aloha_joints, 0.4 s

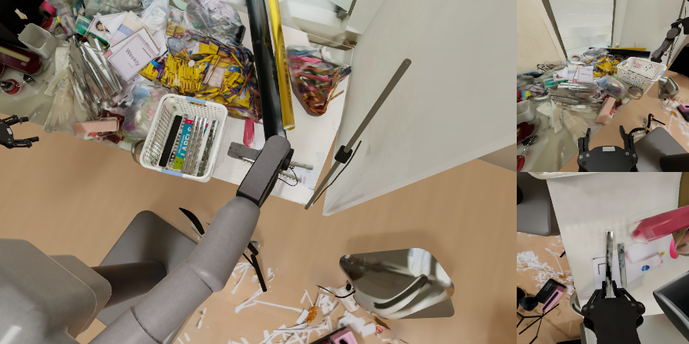R joints 79 14 -127 -23 31 -7 61, 598 -246 18, 10 1 -99, 97 21 10, 14. L joints 44 17 -57 -118 -13 25 -69, 266 424 150, 75 -33 -57, -39 -92 1, 70. Camera 358 -348 1064, 19 13 -97, 55 -83 -1
[0.760, 0.301, -1.004, -2.066, -0.227, 0.445, -1.208, 1.00, 1.387, 0.242, -2.220, -0.397, 0.550, -0.122, 1.058, 0.20]

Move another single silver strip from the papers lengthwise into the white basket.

[0.760, 0.301, -1.004, -2.066, -0.227, 0.445, -1.208, 1.00, 1.459, 0.285, -2.220, -0.497, 0.549, -0.083, 1.072, 0.00]
